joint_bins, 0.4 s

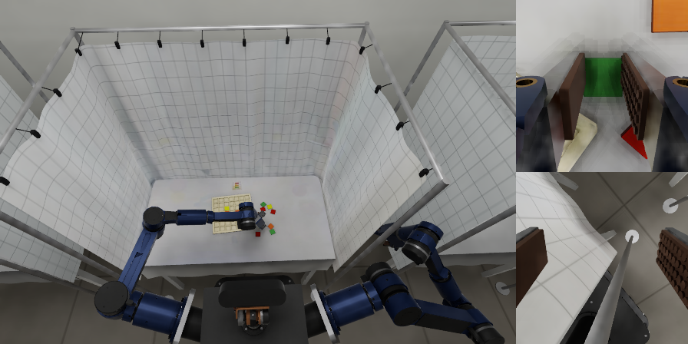R joints 63 -45 -148 -64 -126 -92, 234 -501 303, 28 1 -96, -64 -74 -20, 63. L joints 0 89 -70 -83 61 -36, 427 -41 17, 15 -19 -97, -78 -63 0, 22. Camera -118 -6 1337, 55 -2 -83, -4 -100 0

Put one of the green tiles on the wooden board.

128 128 128 128 128 128 215 119 125 123 120 131 126 47
